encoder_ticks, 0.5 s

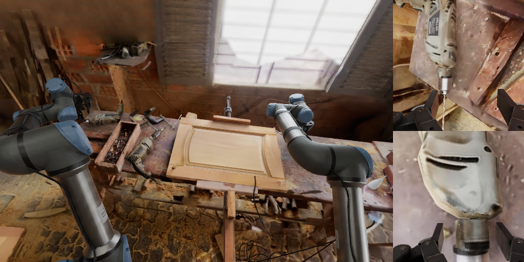R joints -93 -149 -44 -91 75 -226, 768 -631 31, -26 -25 -93, -70 72 0, 62. L joints -61 -126 -75 -46 82 101, 788 637 183, 41 7 -91, -88 -26 -41, 69. Camera -111 2 995, 70 -1 -71, 2 -100 3
990,348,1544,1015,2896,-525,62,1359,619,1192,1525,2979,3199,69

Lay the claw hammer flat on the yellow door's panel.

951,483,1409,1099,2897,-749,62,1359,619,1192,1525,2979,3199,69
